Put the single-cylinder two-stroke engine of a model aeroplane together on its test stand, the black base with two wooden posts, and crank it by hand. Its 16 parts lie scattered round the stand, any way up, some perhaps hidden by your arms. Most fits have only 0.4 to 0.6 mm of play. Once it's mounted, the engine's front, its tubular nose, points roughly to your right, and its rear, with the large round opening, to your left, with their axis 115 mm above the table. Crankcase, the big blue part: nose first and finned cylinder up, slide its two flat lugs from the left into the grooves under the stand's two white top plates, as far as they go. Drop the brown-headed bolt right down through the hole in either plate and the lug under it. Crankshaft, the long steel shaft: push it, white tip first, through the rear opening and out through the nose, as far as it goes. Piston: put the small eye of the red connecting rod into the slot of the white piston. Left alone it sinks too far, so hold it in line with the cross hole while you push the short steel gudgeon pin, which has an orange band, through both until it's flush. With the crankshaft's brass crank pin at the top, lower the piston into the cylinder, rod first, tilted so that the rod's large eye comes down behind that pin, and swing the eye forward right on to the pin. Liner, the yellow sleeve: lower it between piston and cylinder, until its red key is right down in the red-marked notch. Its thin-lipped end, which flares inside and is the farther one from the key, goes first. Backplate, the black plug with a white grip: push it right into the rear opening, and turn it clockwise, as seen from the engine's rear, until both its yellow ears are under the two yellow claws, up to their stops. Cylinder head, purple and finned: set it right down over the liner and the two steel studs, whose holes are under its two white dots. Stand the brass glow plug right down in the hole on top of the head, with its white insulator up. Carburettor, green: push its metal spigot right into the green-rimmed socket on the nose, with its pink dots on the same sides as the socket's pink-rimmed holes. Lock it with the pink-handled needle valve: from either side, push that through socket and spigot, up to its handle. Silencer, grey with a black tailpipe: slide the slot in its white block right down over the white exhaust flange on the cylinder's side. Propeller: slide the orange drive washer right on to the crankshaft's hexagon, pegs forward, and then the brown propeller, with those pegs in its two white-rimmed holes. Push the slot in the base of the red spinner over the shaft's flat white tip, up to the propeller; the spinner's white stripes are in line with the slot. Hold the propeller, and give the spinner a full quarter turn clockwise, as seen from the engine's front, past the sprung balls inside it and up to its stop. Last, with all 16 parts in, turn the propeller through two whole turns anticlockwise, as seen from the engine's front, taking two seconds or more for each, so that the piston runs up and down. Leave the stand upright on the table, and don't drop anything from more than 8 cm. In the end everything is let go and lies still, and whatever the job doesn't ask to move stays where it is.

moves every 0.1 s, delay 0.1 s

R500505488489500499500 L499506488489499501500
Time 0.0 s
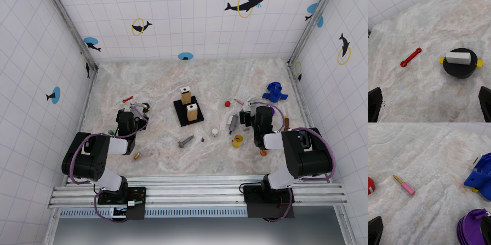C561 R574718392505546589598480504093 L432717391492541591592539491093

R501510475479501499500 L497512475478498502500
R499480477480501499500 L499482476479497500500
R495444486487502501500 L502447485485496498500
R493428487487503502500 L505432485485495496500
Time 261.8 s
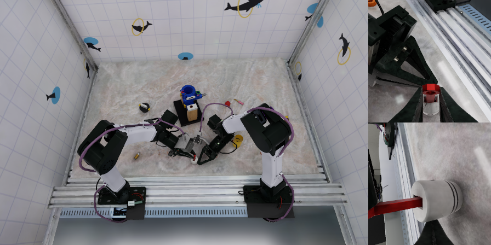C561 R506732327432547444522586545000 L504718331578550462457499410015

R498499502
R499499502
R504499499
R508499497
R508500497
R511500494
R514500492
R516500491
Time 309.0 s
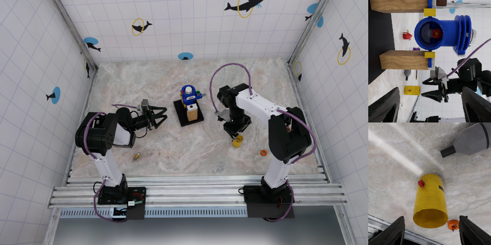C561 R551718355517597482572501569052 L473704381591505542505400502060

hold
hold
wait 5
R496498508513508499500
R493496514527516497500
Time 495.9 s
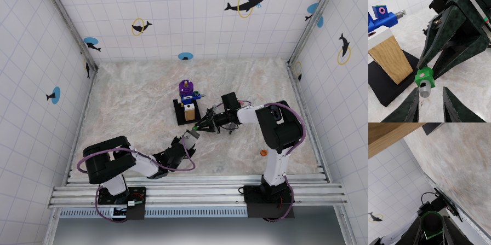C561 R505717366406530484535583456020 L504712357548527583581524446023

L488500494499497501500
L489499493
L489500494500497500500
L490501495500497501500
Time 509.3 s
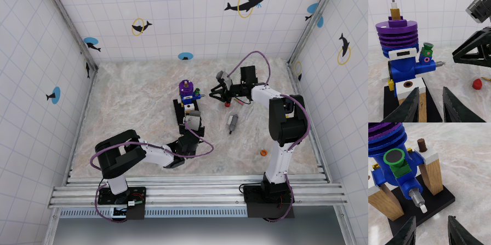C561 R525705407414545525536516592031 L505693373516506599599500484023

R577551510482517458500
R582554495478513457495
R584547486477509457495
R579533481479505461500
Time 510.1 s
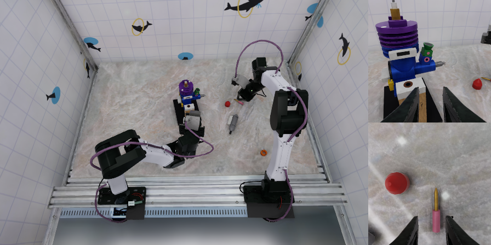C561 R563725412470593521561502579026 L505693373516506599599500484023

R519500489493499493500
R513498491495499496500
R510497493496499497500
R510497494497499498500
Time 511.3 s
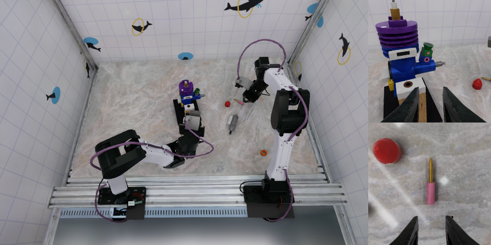C561 R569725409479597514561502579026 L505693373516506599599500484023

hold
R499503502
R498505503
R498506504
R497508504
R497509505
R497507505
R496509506
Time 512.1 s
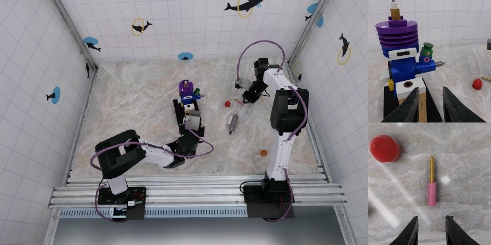C561 R569727408479597512561503579026 L505693373516506599599500484023

R496510505503501501500
R495511505
R495513504
R494513503
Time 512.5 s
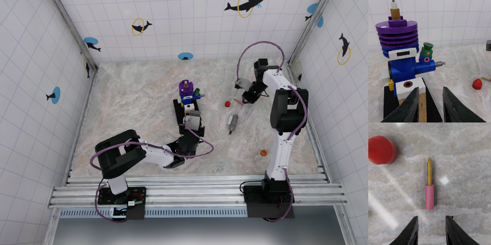C561 R569728409479597514561502579026 L505693373516506599599500484023

R495513503
R495515501
R495516500
R495515500
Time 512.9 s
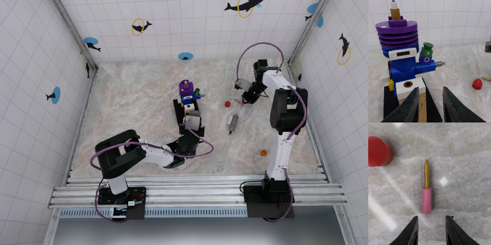C561 R569730410479597514561502579026 L505693373516506599599500484023

R494513501
R494512501
R494512500500502501500
R493512500
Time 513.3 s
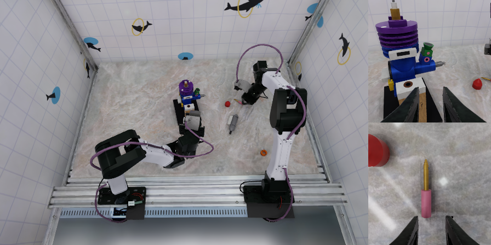C561 R569732410479597515561502579026 L505693373516506599599500484023

R493511500
R494510499
R494508499
R494508499
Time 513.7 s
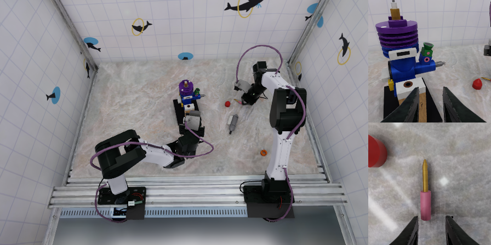C561 R569733410479597514562502579026 L505693373516506599599500484023

R494506500
R496503501
R498502501
hold
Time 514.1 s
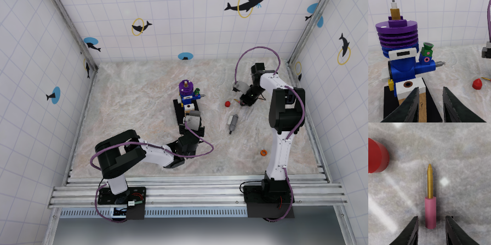C561 R567735410478597515562502578026 L505693373516506599599500484023

hold
hold
hold
R500500499499499500494
R500500499499499500494
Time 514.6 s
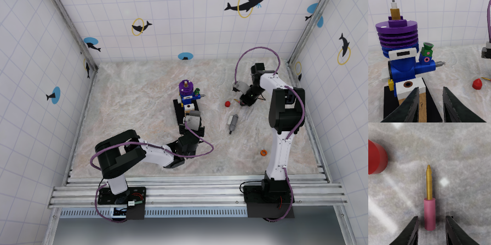C561 R567735410478597515562502578025 L505693373516506599599500484023

R500500499499499500488
R500499500500499500489
R500498500500499500491
R500498500500500500494
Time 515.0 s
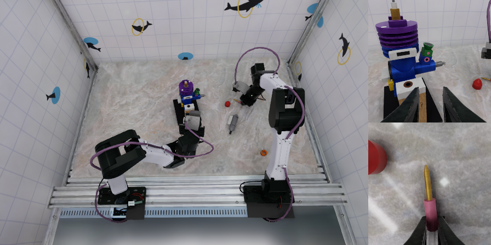C561 R567735410478597515562502578010 L505693373516506599599500484023

R500498500500500500495
R500498500500500500495
R500498500500500500495
R500498500500500500504
hold
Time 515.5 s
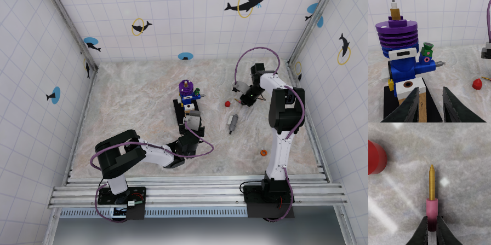C561 R567735410478597515562502578009 L505693373516506599599500484023

hold
hold
hold
hold
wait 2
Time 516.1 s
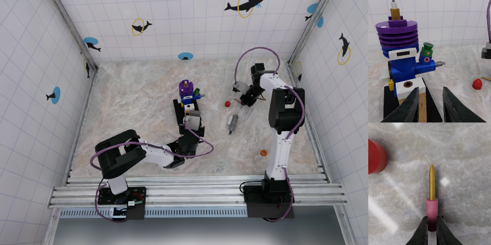C561 R567735410478597514562502578009 L505693373516506599599500484023

hold
R500499502
hold
hold
hold
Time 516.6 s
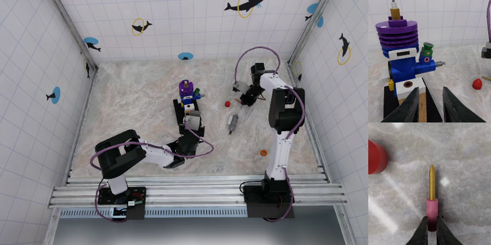C561 R567735410478597515562502578009 L505693373516506599599500484023

hold
R497488501500502501500 L498507498492511508500
R494477503501504503500 L496514495483521516500
R481468502502510508500 L479497487481527513500
R468464499503515513500 L466478478481529505500
R448458486501521521500 L466478472486524500500
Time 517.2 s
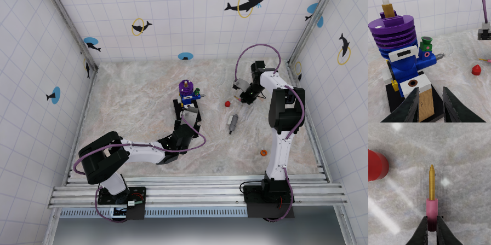C561 R566732411477596516566503575009 L501690374528519594595506470023

R435450475501526527500 L475486472489520498500
R428448467498529531500 L491509477490515501500
R425448465496530534500 L498520484491511504500
R425450466491529536500 L501518489494507503500
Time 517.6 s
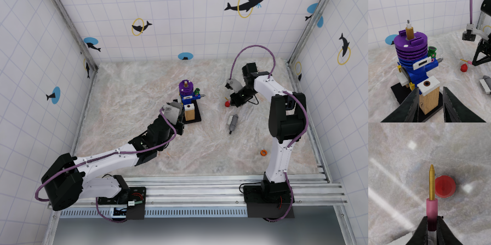C561 R548722400462591517578521558009 L492681369542523587590500456023

R424452466487528537500 L500511492496505501500
R427453467485524535500 L499506494498503499500
R431454465483520533500 L499503495
R445459468484515527500 L499501496
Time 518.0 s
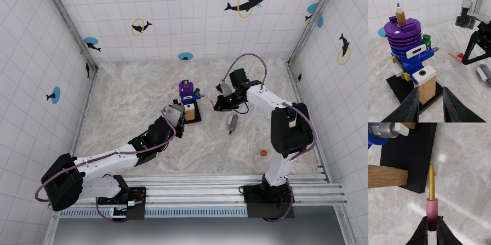C561 R526712387442580515580551533009 L493685367545529584588501453023

R457465473486512523500 L499497498
R472473489491508517500 L499496499
R481478501495506513500 L500497500
R486480514500503509500
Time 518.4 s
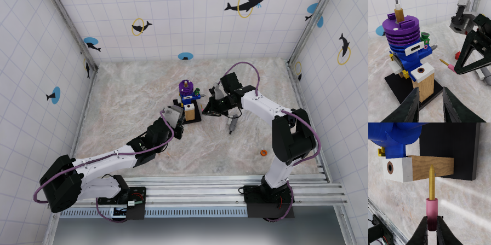C561 R514706379432572510573567514009 L492685366547529584587500452023

R487481523504502508500
R489484521505501506500
R493491512503500505500
R495493507503500504500
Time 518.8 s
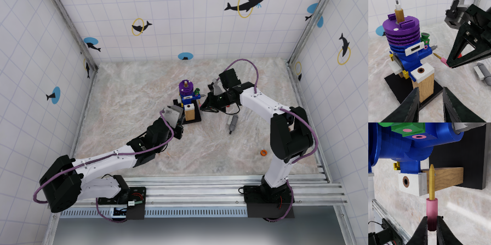C561 R511703383429570511571570512009 L492685366547529584587500452023

R495491506503500505500
R495491506503500505500
R495491506504500504500
R495492506504499504500
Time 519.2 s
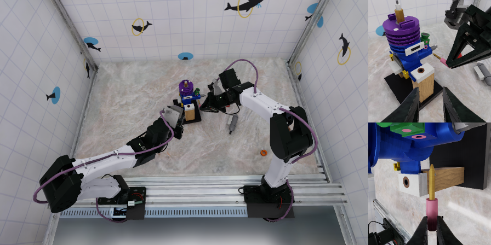C561 R511703383429569511570571511009 L492685366547529584587500452023

R496494505503499503500
R498495503502500502500
R499497502
hold
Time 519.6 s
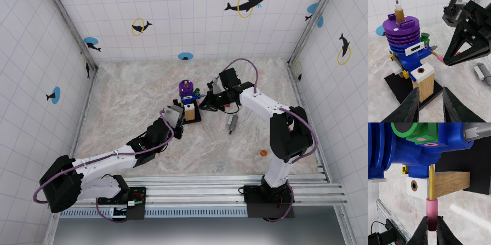C561 R510702384426567512568572513009 L492685366547529584587500452023

hold
hold
hold
hold
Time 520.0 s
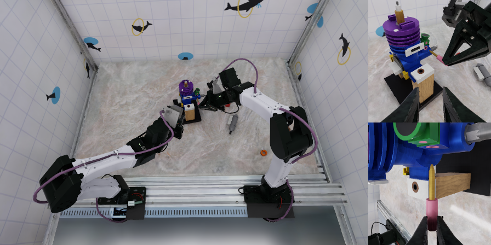C561 R510701384426566512568572513009 L492685366547528584587499452023

hold
R500501502
R500501505500500499500
R499501508
R499502509
R501506505
R502508501498500497500
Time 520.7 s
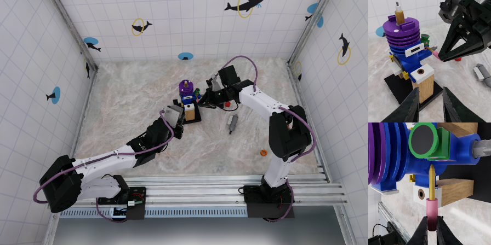C561 R508700387426565514567573515009 L492685366547528584587499452023

R503508499497500497500
R503507499498500497500
R503508498497500497500
R504509497497500497500
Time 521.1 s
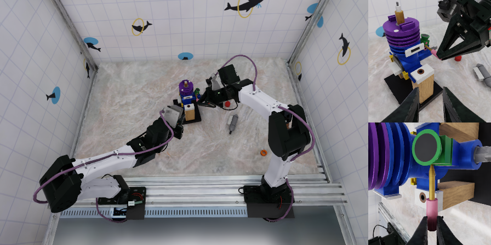C561 R508699388426565514567573515009 L492685366547528584587499452023

R504508498497500497500
R503508498498500498500
R503506499
R502501501
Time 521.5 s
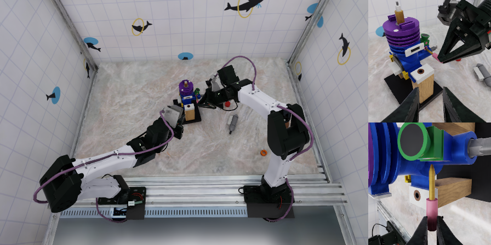C561 R508701387427567512568572513009 L492685366547528584587499452023

R502500501
R502500501
R502500501
hold
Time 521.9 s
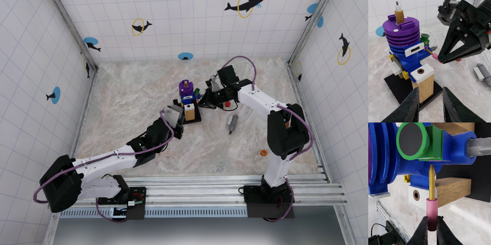C561 R509702387427567512568572514009 L492685366547528584587499452023

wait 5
R500500500
R500500501
R500500502500500499500
R500500504
R500500505
R499500506
R498500508
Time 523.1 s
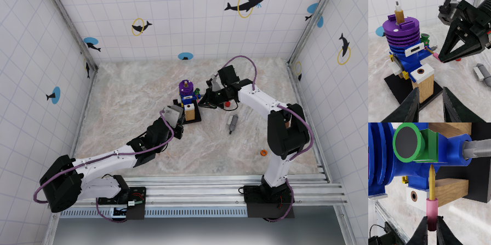C561 R509702387427568512569571514009 L492685366547528584587499452023

R497500510
R497500511
R498500511
R498500512
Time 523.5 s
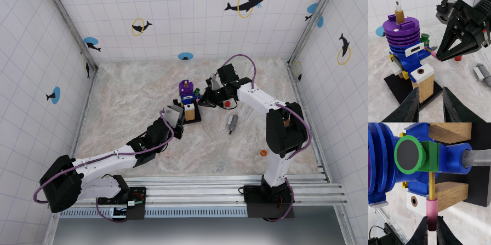C561 R509702389427568512569571514009 L492685366547528584587499452023

R498500512
R498500512
R498499511
R498499510
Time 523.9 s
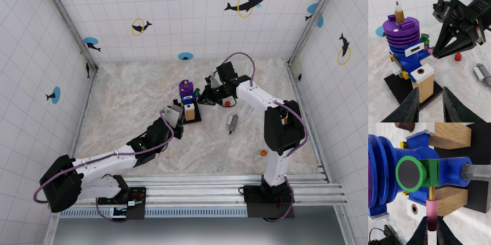C561 R508702392428568513569571514009 L492685366547528584587499452023

R499500509
R499499508
R499500508
R499499508
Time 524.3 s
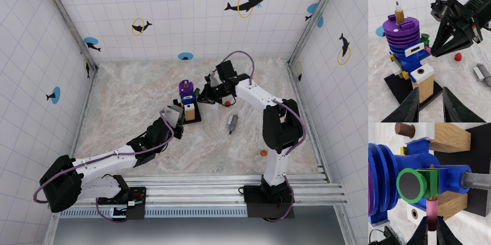C561 R508702393428568512569571514009 L492685366547528584587499452023

R499499509
R498499509
R498499509
R499499508
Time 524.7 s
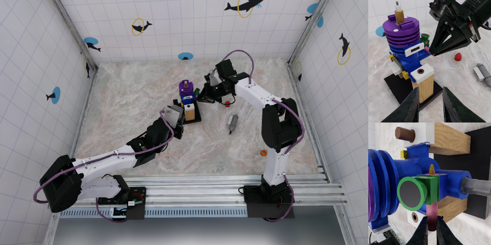C561 R508702395428568512569571514009 L492685366547528584587499452023

R499499506
R499499507
R499499507
R499499506
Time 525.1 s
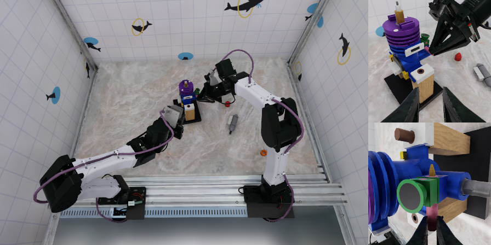C561 R508702395428569512570571513009 L492685366547528584587499452023

R499499506
R499499506
R499499506
R500500500500500500500
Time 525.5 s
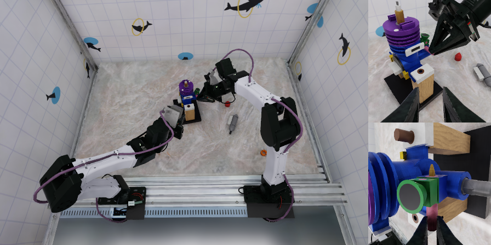C561 R508702395428568510569571513009 L492685366547528584587499452023

hold
hold
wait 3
R500500500500500500514
R500500500500500500510
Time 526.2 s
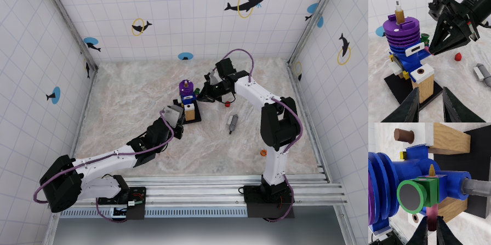C561 R508702395428568510569571513011 L492685366547528584587499452023

R500500500500500500506
hold
R499500498
R499500497
R499500498
R499500498
R499500498
R499500498
R499500498
R499500498
R499500498
R499500498
R500500498
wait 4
R512493494498500498500
R524487490497500497500
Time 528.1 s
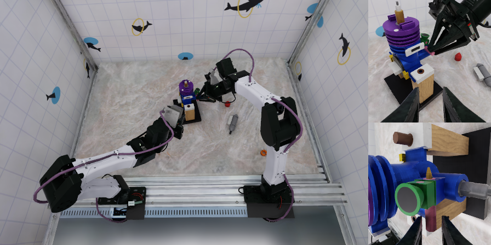C561 R508702396428568511569571512019 L492685366547528584587499452023

R536482493500502491500
R546475500505505486500
R559474503511510475500 L509514500491501504500
R565472504515511467500 L519527499482501507500
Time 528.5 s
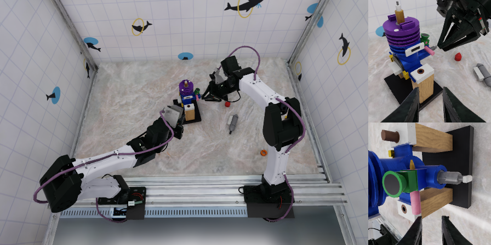C561 R517700395434574512575565511019 L493685366547528584587499452023

R572465501519513460500 L540533503474501509505
R581458501520514457500 L554537503469501510505
R581455497519515459500 L564543500467500510508
R577452495518515462500 L564549496466499511505
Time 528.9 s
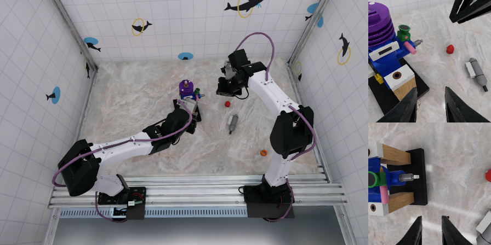C561 R534692397464588532593534512019 L508689371545546576587494451028

R563459494514512470500 L558559489465496513507
R550465494511510477500 L553565484465495515505
R535476495507507485500 L547567481469494515507
R524483496504506490500 L543566479472493514505
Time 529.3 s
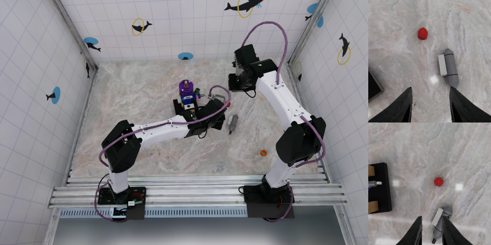C561 R548682397491588546600507507019 L534701373542568560588486455037

R518486497503505494500 L530557480478494512505
R514486497503504496500 L519546482483495510500
R512487497503503497500 L501532485488496509500
R511487497503503498500 L493521488492497508500
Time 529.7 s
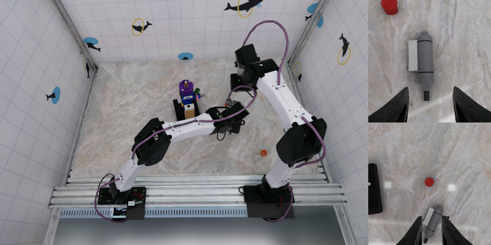C561 R551681396496588547600501505019 L549715371536580548590483461042

R509487498503502499500 L488516490494498507500
R506489498503502499500 L489515491495499507500
R503493499 L490515491496499506500
L491514492496499506500
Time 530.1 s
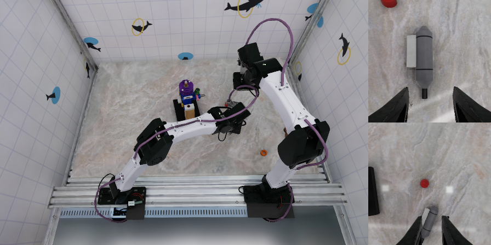C561 R554678396499587549600500503019 L549716370534582546591483463042

R499502500 L492513493497499506500
R499503500 L494512494497500505500
R498502501 L496508497498500503500
R498502501 L498502500
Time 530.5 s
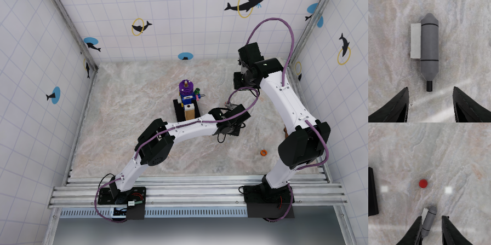C561 R554677396499587550600499502019 L547719368530585544592486464042

R499502501
R499502501 L501498501
R499502501 L501498501
R499502501 L501498501
R499502501 L501498501
R499502500 L501498501
R499502500 L501498501
R499502501 L501498501
R499502501 L501498501
R499502501 L501498501
R499502500 L501498501
R499502500 L501498501
R499502501 L501498501
R499502501 L501498501
R499502500 L501498501
R499502500 L505508506
R499502500 L509516510501501498500
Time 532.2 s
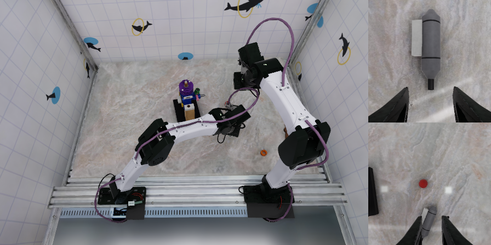C561 R554677396499587550600499502019 L547719368529585543592487464042

L511523513
L508522509
L506520510
L505515512
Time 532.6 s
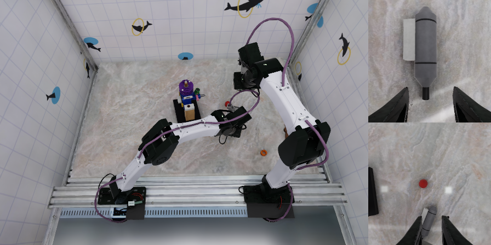C561 R554677396499587550600499502019 L550724369530585543592486463042

L505513513
L503514513
L502515512
L502514511
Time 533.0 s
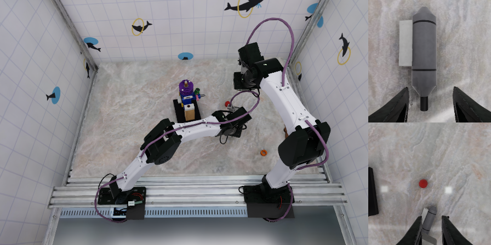C561 R554677396499587550600499502019 L551727370531585543592485464042

L503513510
L502513510
L502511510
L500509509
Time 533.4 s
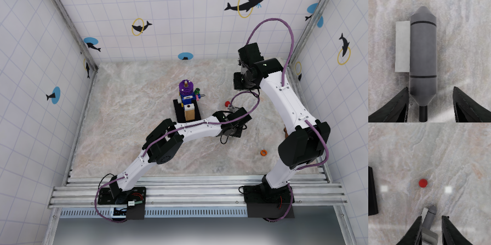C561 R554678395500587549600499502019 L552730371531585543592484464042

L500507508
L499507507
L499506506
L499507506
